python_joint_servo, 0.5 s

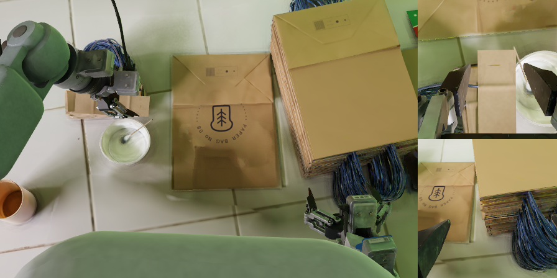R joints -115 73 28 122 11 -14 3, 288 -219 219, 78 10 -61, 14 -99 2, 101. L joints 38 -57 6 -70 22 7 68, 468 172 110, 5 -43 -90, -100 0 -6, 55. Camera 91 3 1196, 27 1 -96, 5 -100 0
right.servo_j([-2.010, 1.266, 0.491, 2.129, 0.191, -0.253, 0.052])
right.gripper.move(0.101)
left.servo_j([0.666, -0.997, 0.105, -1.215, 0.380, 0.129, 1.183])
left.gripper.move(0.055)

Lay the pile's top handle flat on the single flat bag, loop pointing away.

left.servo_j([0.659, -1.037, 0.124, -1.151, 0.396, 0.106, 1.149])
left.gripper.move(0.056)
